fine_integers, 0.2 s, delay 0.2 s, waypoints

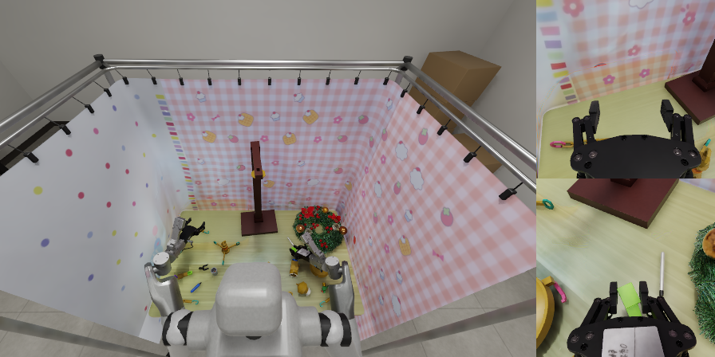R 395 -175 96, 60 59 -54, 64 -76 -11, 25. L 465 328 236, 93 -25 -26, -27 -96 -3, 70. Camera -113 -31 1173, 69 0 -72, 0 -100 1
39459,-17469,9593,-23189,-7756,-11999,2473,46475,32816,23606,23603,-3529,18253,6980

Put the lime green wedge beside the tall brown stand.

39468,-12552,9334,-22512,-8786,-11678,610,46475,32816,23606,23603,-3529,18253,6980
